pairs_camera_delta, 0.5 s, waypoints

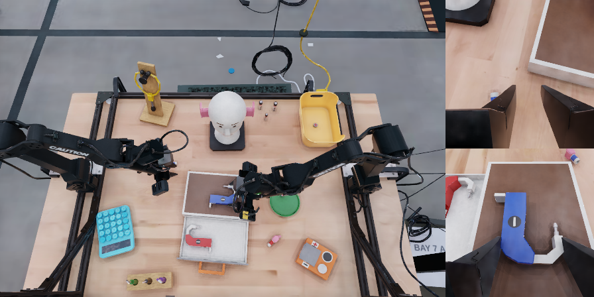R 31 150 997, -70 24 68, 8 -91 41, 64. L -165 73 1025, 58 22 78, 19 90 -40, 26. Camera 1031, -1 -40 -91

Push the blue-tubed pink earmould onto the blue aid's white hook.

R: position x=+0 y=+0 z=+0 grip=-41 | L: position x=-58 y=-20 z=+33 rotation rx=-0.6 ry=-3.9 rz=-7.0 grip=+8
